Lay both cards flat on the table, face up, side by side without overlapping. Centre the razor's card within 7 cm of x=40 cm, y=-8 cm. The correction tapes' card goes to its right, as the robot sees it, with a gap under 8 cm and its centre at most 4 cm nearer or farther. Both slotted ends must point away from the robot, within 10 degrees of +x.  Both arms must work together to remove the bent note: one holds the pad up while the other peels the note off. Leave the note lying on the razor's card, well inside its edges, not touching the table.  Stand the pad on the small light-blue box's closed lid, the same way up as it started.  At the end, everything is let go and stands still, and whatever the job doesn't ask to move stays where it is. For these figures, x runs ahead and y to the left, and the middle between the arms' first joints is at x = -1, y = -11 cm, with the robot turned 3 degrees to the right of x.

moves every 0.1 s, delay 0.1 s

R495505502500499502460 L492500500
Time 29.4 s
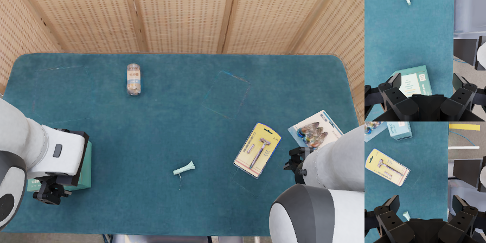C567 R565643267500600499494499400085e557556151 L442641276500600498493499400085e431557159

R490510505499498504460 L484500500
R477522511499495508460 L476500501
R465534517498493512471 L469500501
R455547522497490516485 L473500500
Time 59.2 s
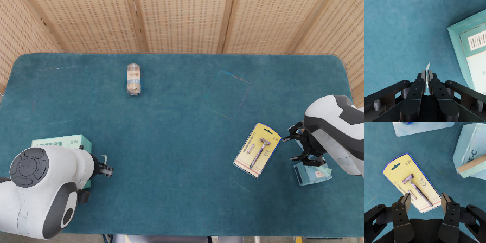C567 R589692305471596504538515409050e567557220 L442690290506598520404500529004e427549199

R483511504502475485500
R483511504502475486500
R483510504502476486500
R489507501501482490500
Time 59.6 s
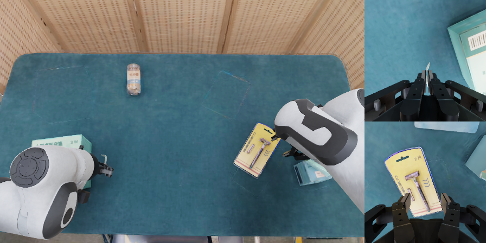C567 R583695308483599500560511421050e564558222 L442690290506598520404500529004e427549199

R491506501501484491500
R494505500501485491500
R495504500501486491500
R494504500501488492500
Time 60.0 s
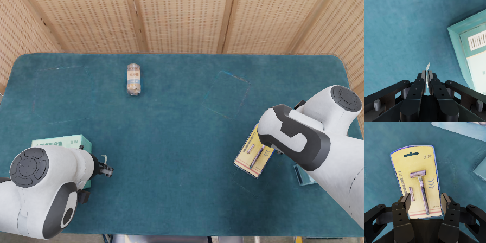C567 R580697310491600500572507431050e562559224 L442690290506598520404500529004e427549199

R493504500501489493500
R494504500501489493500
R495504500501489493500
R496503499500491493500
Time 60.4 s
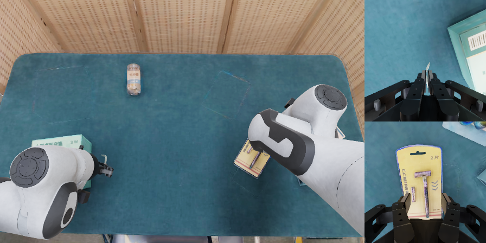C567 R577698311496600500579504438050e560559225 L442690290506598520404500529004e427549199

R498502497500493495500
R500500497500496496500
R502499496500498497500
R503499496500498497500
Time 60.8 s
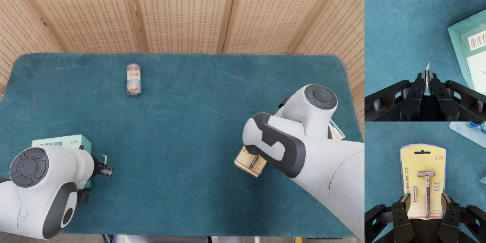C567 R576699311498600500581502442050e560559226 L442690290506598520404500529004e427549199

R503499496500498497500
R503499496500498497500
R503498496500499497500
R503498496
R502498496
R502498496
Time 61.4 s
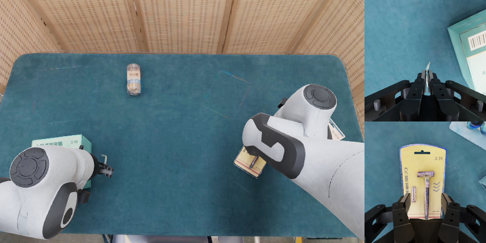C567 R576699311498600500582501443050e559559226 L442690290506598520404500529004e427549199

R502498496
R501498497
R501498497
R500497498
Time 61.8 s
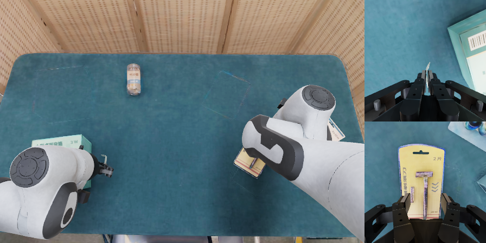C567 R577699311500600500583500444050e559559226 L442690290506598520404500529004e427549199

R500497499
R500497499
R500497499
R500497499
R500497499
R500497499
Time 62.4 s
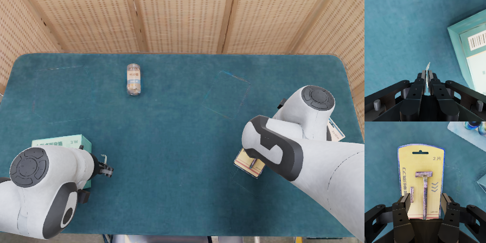C567 R577699311500600500582499443050e559559226 L442690290506598520404500529004e427549199

R499497499
R499497499
R499497499
R499497499
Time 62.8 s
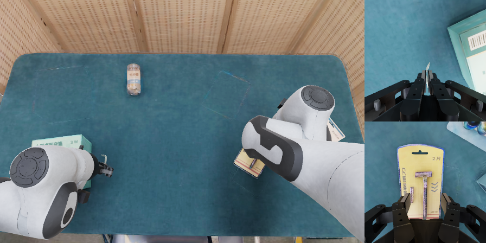C567 R577699311501600500582499443050e559559225 L442690290506598520404500529004e427549199

R500497499
R499507499501500501482
R498518499500500501482
R498527499500500501483
R497533500
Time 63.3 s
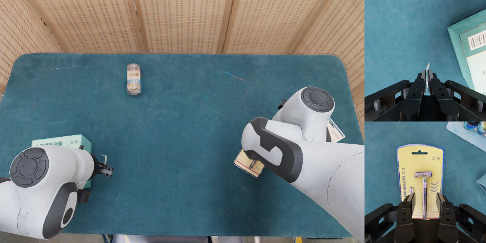C567 R577701310501600500582499443032e559560226 L442690290506598520404500529004e427549199

R497536503
R497532505
R498528506
R499524506
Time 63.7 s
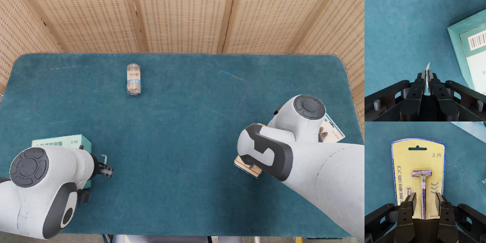C567 R577708309502600500582498443032e558562230 L442690290506598520404500529004e427549199

R499521508
R499518508
R499518508
R500519509
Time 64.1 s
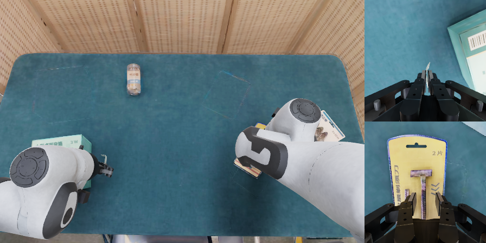C567 R576710308502600500582498442032e558564232 L442690290506598520404500529004e427549199

R500520509
R500519509
R500517509
R500514509
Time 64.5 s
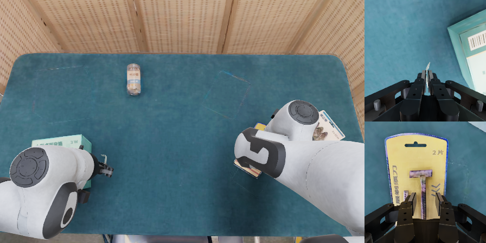C567 R576713308502600500581498442032e558565233 L442690290506598520404500529004e427549199

R500512509
R499511509
R500510508
R501508505
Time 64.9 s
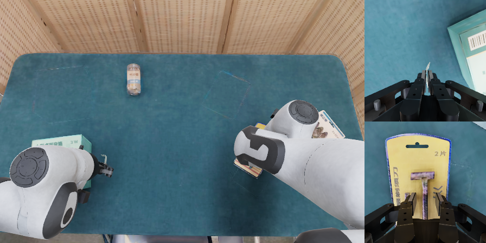C567 R576714310501600500581500442032e559566235 L442690290506598520404500529004e427549199

R500505503
R499503502
R499502502
R499502502
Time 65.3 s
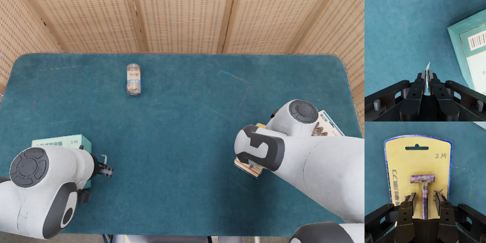C567 R577715310501600500581499442032e559567236 L442690290506598520404500529004e427549199

R499502502
R499502502
R499502501
R500502501
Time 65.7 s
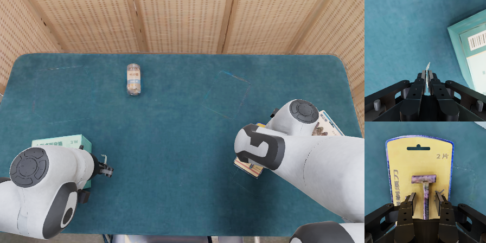C567 R576715311500600500582500443032e559567236 L442690290506598520404500529004e427549199

R500502500
R500502500500500500468
R500503500500500500468
R500503500500500500469
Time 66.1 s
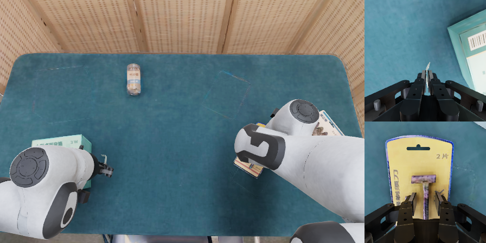C567 R577715311500600500582501442017e559567236 L442690290506598520404500529004e427549199

R497501499500500500483
R497501499500500500490
R497501499500500500490
R497490498500500500490
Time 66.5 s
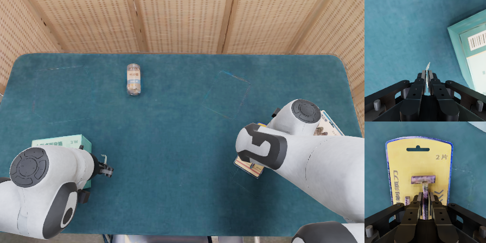C567 R577715311500600501582501442010e559566235 L442690290506598520404500529004e427549199

R497479498
R493465498
R490451495
R470451488499495499490
R454457482498490499490
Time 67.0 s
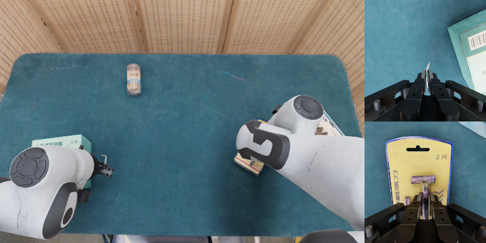C567 R575708313499600502583502444010e558564232 L442690290506598520404500529004e427549199

R437471474498488498490
R427483469498486498490
R424491467498486498490
R426494468499486498490
